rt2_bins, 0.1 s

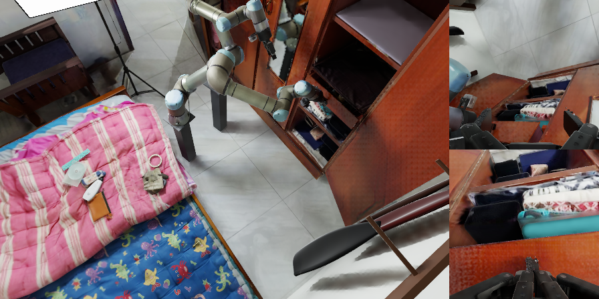R 733 358 477, 31 63 -71, -90 44 0, 0. L 366 286 639, 58 -4 -82, -67 55 -50, 88. Camera 976 -817 1888, -30 33 -89, 75 66 -1

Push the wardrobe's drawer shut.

0 129 132 128 128 128 128 254 128 128 128 128 128 128 1
